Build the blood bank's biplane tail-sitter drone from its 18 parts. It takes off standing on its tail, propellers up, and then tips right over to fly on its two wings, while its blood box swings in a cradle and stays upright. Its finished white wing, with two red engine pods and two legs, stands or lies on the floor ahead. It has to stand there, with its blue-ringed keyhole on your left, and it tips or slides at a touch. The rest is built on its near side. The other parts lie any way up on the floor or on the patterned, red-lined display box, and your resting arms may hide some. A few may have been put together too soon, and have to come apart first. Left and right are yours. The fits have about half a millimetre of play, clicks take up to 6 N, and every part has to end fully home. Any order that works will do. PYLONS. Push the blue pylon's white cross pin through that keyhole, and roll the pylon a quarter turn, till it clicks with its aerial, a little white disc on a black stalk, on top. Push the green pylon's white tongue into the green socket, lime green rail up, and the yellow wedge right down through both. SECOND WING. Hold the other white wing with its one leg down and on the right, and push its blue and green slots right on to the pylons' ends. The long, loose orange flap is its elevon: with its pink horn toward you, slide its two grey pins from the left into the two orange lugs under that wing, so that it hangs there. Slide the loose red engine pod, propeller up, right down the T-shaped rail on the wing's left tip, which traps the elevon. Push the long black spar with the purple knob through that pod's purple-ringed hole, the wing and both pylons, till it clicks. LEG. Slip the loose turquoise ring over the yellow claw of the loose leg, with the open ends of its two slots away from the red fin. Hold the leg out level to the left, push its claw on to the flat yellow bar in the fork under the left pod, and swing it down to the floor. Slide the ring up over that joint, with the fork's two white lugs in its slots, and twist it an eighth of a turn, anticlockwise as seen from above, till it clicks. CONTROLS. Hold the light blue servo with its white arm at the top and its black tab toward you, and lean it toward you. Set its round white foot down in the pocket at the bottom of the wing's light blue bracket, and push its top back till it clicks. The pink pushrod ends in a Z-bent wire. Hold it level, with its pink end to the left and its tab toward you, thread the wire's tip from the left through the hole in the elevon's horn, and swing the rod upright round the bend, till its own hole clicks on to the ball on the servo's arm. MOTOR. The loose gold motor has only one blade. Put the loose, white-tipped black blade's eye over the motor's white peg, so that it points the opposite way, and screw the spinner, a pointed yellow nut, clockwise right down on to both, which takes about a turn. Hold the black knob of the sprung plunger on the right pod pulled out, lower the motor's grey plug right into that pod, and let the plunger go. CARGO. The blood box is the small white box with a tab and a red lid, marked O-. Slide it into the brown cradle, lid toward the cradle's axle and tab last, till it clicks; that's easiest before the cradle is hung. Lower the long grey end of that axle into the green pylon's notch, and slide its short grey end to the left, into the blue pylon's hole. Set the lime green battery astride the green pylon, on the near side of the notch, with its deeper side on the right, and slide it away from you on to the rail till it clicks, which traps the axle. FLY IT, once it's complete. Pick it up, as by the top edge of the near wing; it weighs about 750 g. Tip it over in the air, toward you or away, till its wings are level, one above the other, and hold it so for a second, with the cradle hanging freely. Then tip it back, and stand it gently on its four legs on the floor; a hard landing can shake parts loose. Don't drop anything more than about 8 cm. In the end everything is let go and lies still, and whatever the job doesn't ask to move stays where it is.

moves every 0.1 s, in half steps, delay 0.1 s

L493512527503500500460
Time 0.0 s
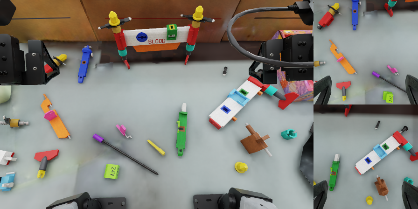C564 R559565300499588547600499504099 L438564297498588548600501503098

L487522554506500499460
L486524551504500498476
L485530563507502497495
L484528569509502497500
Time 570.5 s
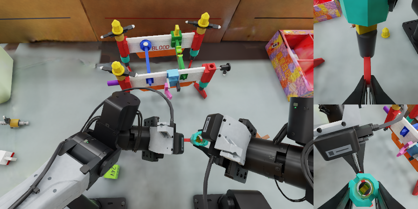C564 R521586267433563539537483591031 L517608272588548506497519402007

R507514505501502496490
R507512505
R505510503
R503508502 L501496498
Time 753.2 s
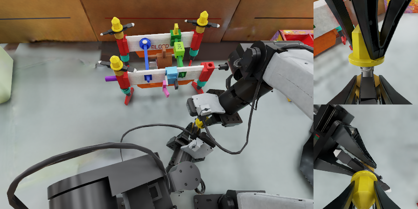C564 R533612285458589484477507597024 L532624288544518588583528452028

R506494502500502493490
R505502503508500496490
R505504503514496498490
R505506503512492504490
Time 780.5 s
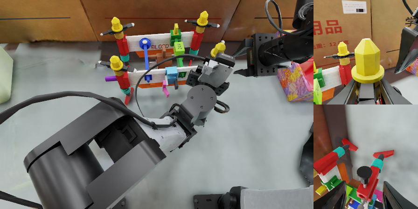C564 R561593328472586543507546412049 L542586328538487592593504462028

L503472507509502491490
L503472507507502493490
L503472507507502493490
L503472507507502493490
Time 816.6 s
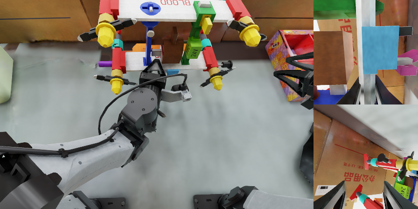C564 R583583314451553569428520433049 L500591326514500599491600501016

L502464497514502488490
L502474497510502492490
L504482498508502496490
L504486498505502496490
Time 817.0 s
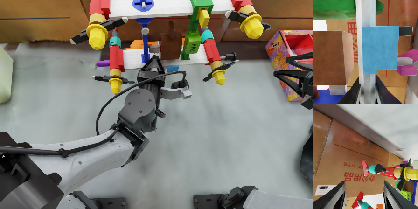C564 R583583314451553569428520433049 L499588326513495599497600506016

L504486498504502498490
L501488498
L501488498
L498488499
L498488499
L498488499
L498490499
L498490499
L500490500
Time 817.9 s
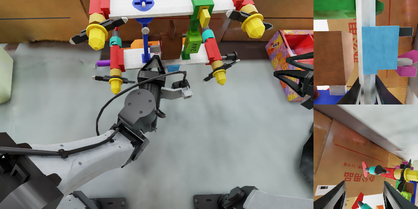C564 R583583314451553569428520433049 L500587326514494599497600506016

L500492500
L500494500
L500494500
L500496500
L500496500
L500496500
L500496500
L500496500
L500496500
L500496500
L500496500
L500496500498500499490
L500496500494500498490
L500496500492500497490
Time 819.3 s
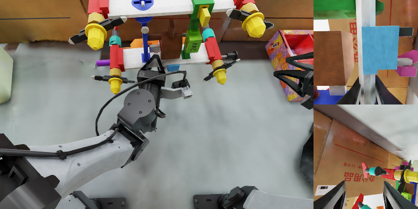C564 R583583314451553569428520433049 L500586326514494599498600507016

L500500503490500498490
L502504504492500497490
L504508505493500500490
L504504508
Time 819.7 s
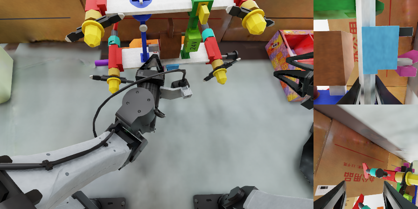C564 R583583314451553569428520433049 L499586325514496599498600504016

L504502508
L505496506
L504494505
L500494503
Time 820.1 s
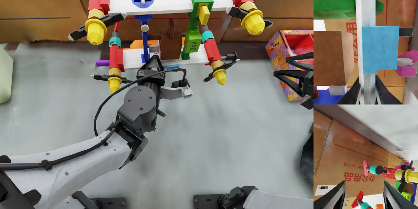C564 R583583314451553569428520433049 L500587326514498599498600502016

hold
hold
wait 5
L500502500492500497490
L502506501483500496490
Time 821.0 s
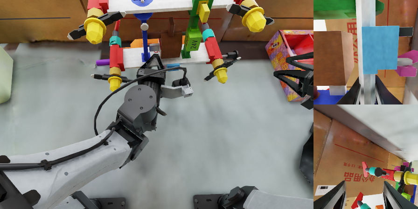C564 R583583314451553569428520433049 L500586326514498599499600502016

L502508501473502493490
L500508500466502493490
L498514499460502494490
L500524497455502495490
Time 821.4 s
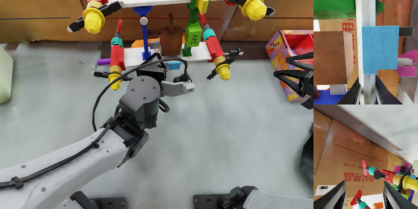C564 R583583314451553569428520433049 L501585326515508599502600492016

L495536497451500497490
L493546495448500501490
L490546493447498502490
L489542492447498502490
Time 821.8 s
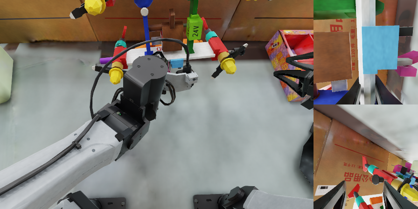C564 R583583314451553569428520433049 L502586326517527595506596472016

L488534489450498502490
L488530489451498500490
L488532489451498500490
L490540490450498502490
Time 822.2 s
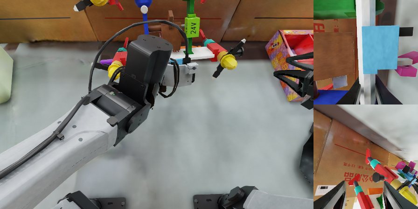C564 R583583314451553569428520433049 L502586326519546587508587452016

L490550490447498502490
L489556488446500504490
L489558485445500505490
L488554482445502505490
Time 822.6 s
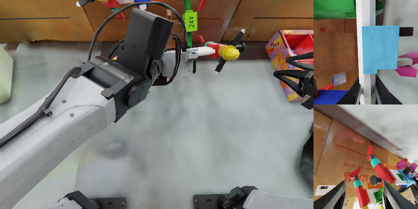C564 R583583314451553569428520433049 L502587326521562576511576436016

L490550483445502505490
L488548482445502505490
L488548479445502505490
L487550474443504504490
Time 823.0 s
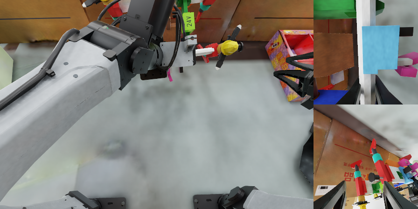C564 R583583314451553569428520433049 L502589327522575562513561422016

L485552470442504506490
L484554467441506505490
L486554464438506505490
L487554459436508504490
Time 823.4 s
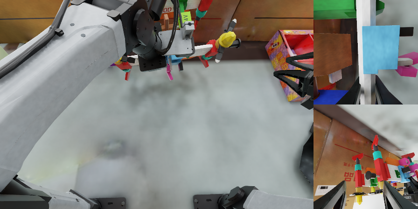C564 R583583314451553569428520433049 L502590329524585547515545412016

L488556455436508504490
L487556449433510505490
L485558445432510504490
L484558443427510503490
